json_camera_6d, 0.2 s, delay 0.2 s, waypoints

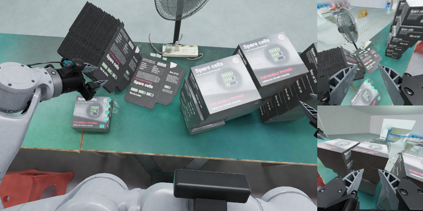R 417 -15 579, -44 -63 64, 85 -51 9, 37. L -188 -93 663, 53 -25 81, 62 77 -17, 52. Camera 960, 0 -33 -94
{"right": {"position": [0.417, -0.015, 0.579], "rotation": [-0.273, -0.582, -0.766, 0.853, -0.515, 0.087], "gripper": 0.037}, "left": {"position": [-0.188, -0.093, 0.663], "rotation": [0.578, -0.589, -0.565, 0.616, 0.769, -0.171], "gripper": 0.052}}

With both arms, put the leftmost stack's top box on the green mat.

{"right": {"position": [0.375, -0.067, 0.544], "rotation": [-0.541, -0.563, -0.624, 0.654, -0.748, 0.108], "gripper": 0.036}, "left": {"position": [-0.101, -0.104, 0.635], "rotation": [0.761, -0.357, -0.541, 0.313, 0.933, -0.175], "gripper": 0.052}}
